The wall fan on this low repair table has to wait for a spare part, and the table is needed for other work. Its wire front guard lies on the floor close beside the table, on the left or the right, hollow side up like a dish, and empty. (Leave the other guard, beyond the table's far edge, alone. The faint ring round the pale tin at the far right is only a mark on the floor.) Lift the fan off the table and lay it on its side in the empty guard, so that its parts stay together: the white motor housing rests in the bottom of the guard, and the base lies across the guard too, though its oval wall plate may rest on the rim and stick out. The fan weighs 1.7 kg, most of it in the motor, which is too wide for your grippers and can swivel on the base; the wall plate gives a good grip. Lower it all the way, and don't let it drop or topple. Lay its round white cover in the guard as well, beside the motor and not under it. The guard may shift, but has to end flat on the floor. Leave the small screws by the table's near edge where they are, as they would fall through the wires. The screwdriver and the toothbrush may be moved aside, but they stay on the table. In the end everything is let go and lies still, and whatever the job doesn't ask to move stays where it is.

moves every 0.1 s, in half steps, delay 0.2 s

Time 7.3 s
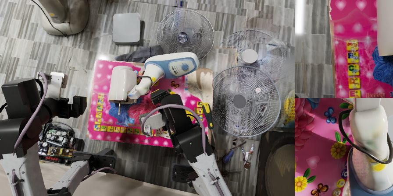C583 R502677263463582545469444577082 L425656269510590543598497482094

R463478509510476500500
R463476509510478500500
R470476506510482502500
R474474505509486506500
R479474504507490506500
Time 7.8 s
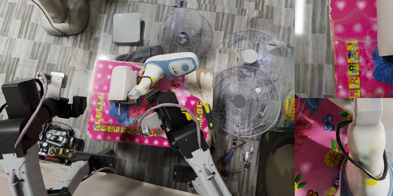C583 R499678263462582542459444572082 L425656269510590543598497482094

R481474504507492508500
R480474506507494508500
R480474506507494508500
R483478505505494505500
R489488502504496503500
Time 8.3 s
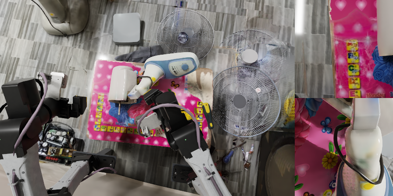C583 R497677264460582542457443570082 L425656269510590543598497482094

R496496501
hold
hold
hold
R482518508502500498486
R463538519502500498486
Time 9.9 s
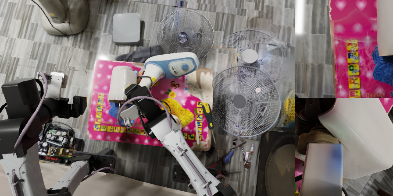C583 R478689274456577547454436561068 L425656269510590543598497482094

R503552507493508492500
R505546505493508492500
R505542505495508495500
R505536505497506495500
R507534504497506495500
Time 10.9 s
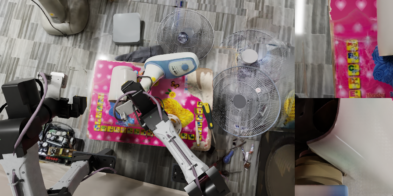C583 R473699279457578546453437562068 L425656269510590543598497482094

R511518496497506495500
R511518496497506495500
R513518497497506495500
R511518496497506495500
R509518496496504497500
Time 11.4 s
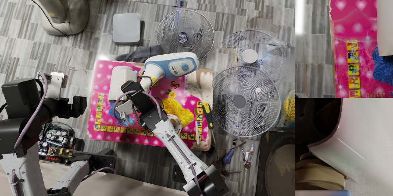C583 R473700279457578546453437562068 L425656269510590543598497482094

R507512497
R504508499
hold
hold
hold
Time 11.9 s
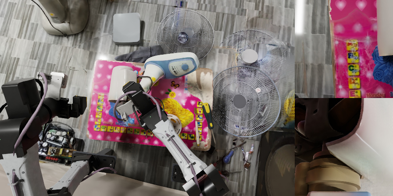C583 R475702278460579546454439564068 L425656269510590543598497482094

R502500500500500500460
R500500500500500500460
R500500500500500500460
R500498502500500500467
R500496502500500500468
R500496502500500500468
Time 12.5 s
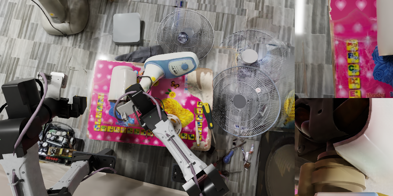C583 R475703278460579546454439565033 L425656269510590543598497482094

R500496502
R500496502
R500496502
R500496502
R500496502
R500496502
R500496502
R500496502
R500484502
R500472502
R497456504
R494440507
R492420511507500506490
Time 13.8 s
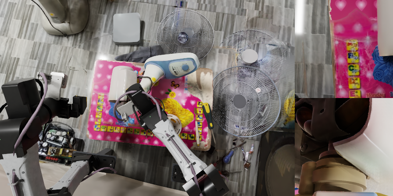C583 R475703278462581544453442566032 L425656269510590543598497482094

R492400511511500508490
R489380514514500511490
R483360521520500514490
R478364528523500517490
R475370534528498520490
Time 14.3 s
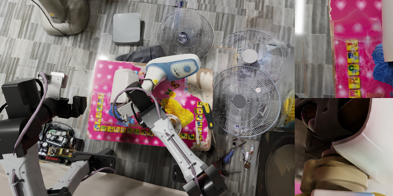C583 R478702274467587536450451572031 L425656269510590543598497482094

R472372537532498523490
R472374537532498523490
R472374537532498523490
R472374537532498523490
R472374535532498521490
R474378536532498521490
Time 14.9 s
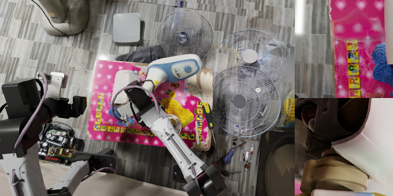C583 R478701274469589534449455573031 L425656269510590543598497482094

R477386532530498521490
R483404523525498515490
R491422512520498512490
R497442504514498509490
R500462502511498506490
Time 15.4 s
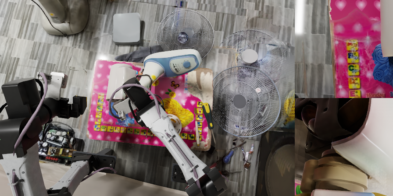C583 R475693278464584541452446569031 L425656269510590543598497482094

R498480502505498503490
R497496504
R498504502
R500506500
R500506500
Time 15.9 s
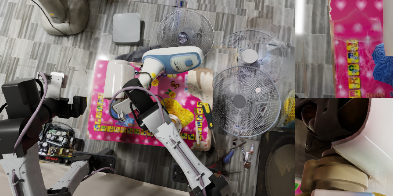C583 R475686278461580545454441566031 L425656269510590543598497482094

R521492506498504498490
R543478511498510498490
R565468511500516500490
R586462518502522500490
R596456520504526501490
R603466517504530499490
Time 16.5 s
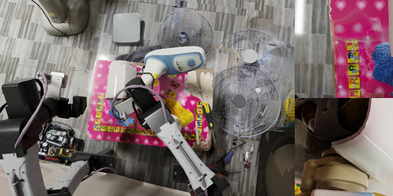C583 R479684278462582543455442568031 L425656269510590543598497482094

R602482511500532498490
R601500505496534497490
R574518497493526496490
R575534493489526496490
R584548491487528495490
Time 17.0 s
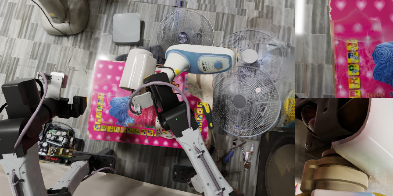C583 R496674283468578555468437571031 L425656269510590543598497482094

R598554490485532495490
R578554490485528495490
R583548493487530495490
R588546492487530495490
R599546488486534497490
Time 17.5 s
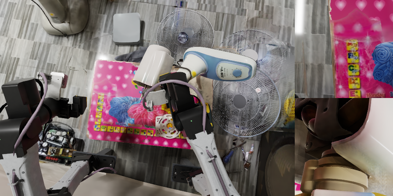C583 R510673284477578558479437575031 L425656269510590543598497482094

R578546488487528495490
R582550488485530495490
R586552487485530495490
R597554487484532497490
R577554485484528497490
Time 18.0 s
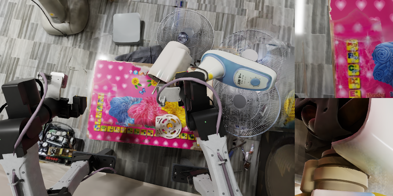C583 R524672285486577562491437577031 L425656269510590543598497482094

R581554484484530497490
R587552485484532497490
R595554485484534499490
R577552483484528497490
R581552484482530496490
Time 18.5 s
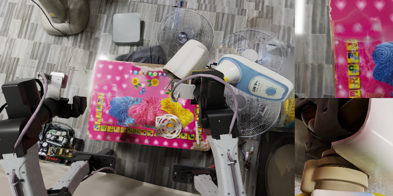C583 R538672286495577563503437578031 L425656269510590543598497482094

R585552483482530496490
R593552485484534499490
R576548489486528499490
R579548492486530499490
R585548493486532499490
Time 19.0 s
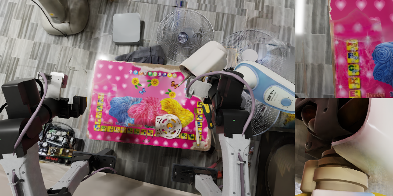C583 R553673285505578562516438577031 L425656269510590543598497482094

R595548497486536499490
R578548500486530499490
R583546503484532499490
R591548507484532499490
R602546511484536501490
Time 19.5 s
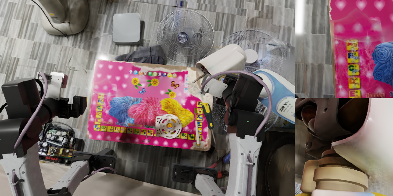C583 R566672284514578560528438574031 L425656269510590543598497482094

R582548507486530499490
R587548504486532499490
R591548503484534499490
R605548507485538501490
R587548504485532501490
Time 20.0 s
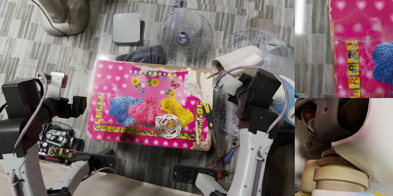C583 R580672284523579557538439569031 L425656269510590543598497482094

R591550496484534499490
R597550496484536499490
R608550500484540501490
R589550496484534499490
R592560490484536499490
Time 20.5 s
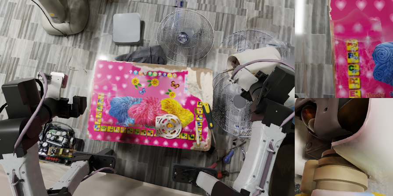C583 R594673286530579553549440563031 L425656269510590543598497482094

R597568487482536498490
R608574494484540501490
R588568492484534499490
R586578487484534497490
R587584485484534497490
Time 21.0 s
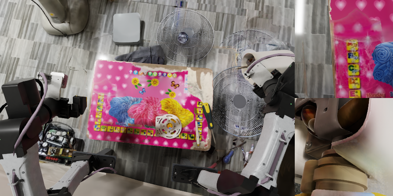C583 R607676286536580547559441555031 L425656269510590543598497482094

R594594489486536497490
R591612484484536499490
R587624475480536500490
R580630470480534500490
R558610467480528500490
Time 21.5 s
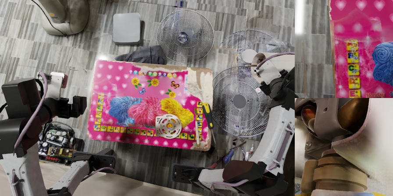C583 R620685288542580543565440546031 L425656269510590543598497482094

R547622463478526499490
R537638461475524501490
R529634459475522503490
R529656451472524506490
R522640443470522508490
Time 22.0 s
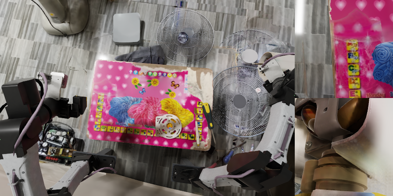C583 R629692291548577543567436539031 L425656269510590543598497482094

R522622445470522506490
R524628446473520505490
R525642448475522501490
R521634447475520503490
R519654439470522506490
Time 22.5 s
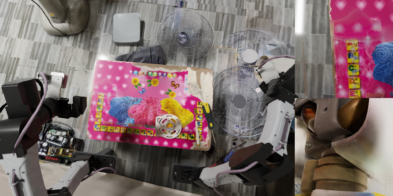C583 R630701291547579540569439539031 L425656269510590543598497482094

R511638435468520506490
R513620437471520504490
R511628437473518505490
R515642440475520501490
R513634439475518501490
